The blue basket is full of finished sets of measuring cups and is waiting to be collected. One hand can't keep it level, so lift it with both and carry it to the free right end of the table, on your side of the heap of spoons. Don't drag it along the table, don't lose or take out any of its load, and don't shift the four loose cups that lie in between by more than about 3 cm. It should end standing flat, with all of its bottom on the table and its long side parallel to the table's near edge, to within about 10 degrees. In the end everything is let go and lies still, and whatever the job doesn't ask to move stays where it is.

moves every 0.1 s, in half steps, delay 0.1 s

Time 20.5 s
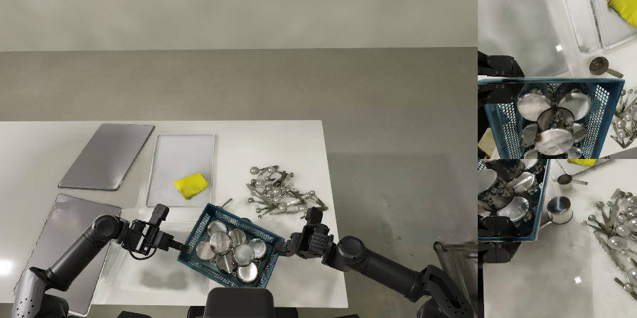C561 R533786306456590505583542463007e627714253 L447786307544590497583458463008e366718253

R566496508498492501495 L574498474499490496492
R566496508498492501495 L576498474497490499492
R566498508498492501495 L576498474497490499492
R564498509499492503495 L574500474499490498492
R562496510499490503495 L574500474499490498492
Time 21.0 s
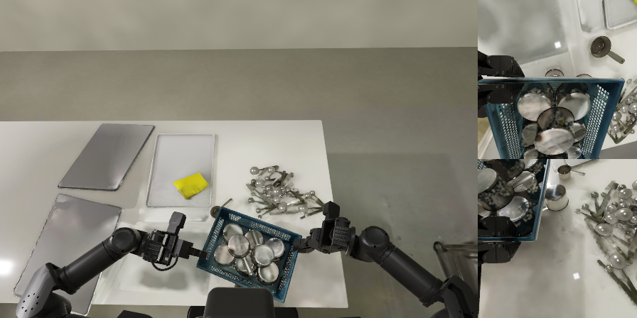C561 R550786309457590501586541471007e629710247 L464785302545589501586457471008e367721255

R562496510499492503495 L574500474497490499492
R560498510499492503495 L574502474497490499492
R560498510499490503495 L574502474499490496492
R558498511499490503495 L572502475499490498492
R556500509499492503495 L572504475499490498492e539566536
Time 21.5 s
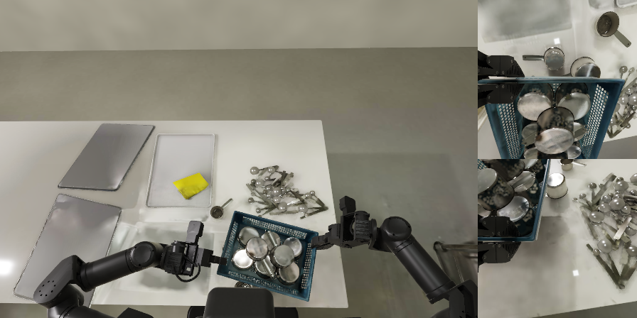C561 R567786311457590496589541480007e629709248 L483786296545589505588457479008e372729262

R556500511499492503495 L572506475499490498492e547574535
R554500512499490503495 L572504475497490499492
R553504515501490502495 L572508475499490498492
R551506515501490504495 L572512475499488498492
R550506513499490504495 L571510473497488499492
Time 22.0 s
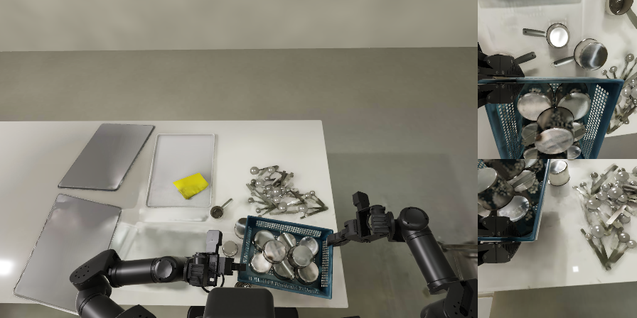C561 R583788314458591492591541488006e627712253 L500788291544589510589457487008e384746271

R547512514499490503495e483526539 L569518474497490499492
R543520516499490503495e489486537 L566526477499490498492
R540526512499492504495 L564530475497490499492e571544517
R533532512499490504495e492464528 L554540478499492498492e552530511
R521538512500490506496e491486524 L536544488501494497492
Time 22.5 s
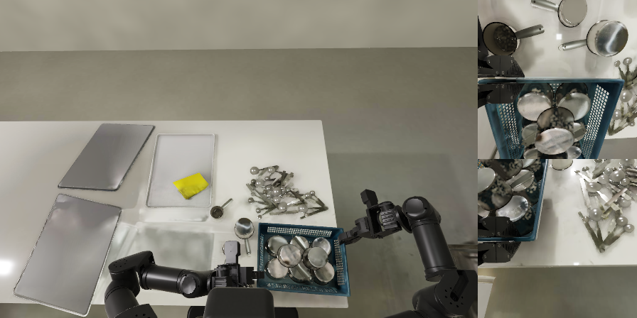C561 R596795317460591488592540495006e624712261 L516795286543589513590457497008e402760275

R509540508499492504495 L524544490
R506536500 L520536489499496498492
R501522497 L514520491
R496520495 L508516491e507498508
R496520499 L505516496e502492512
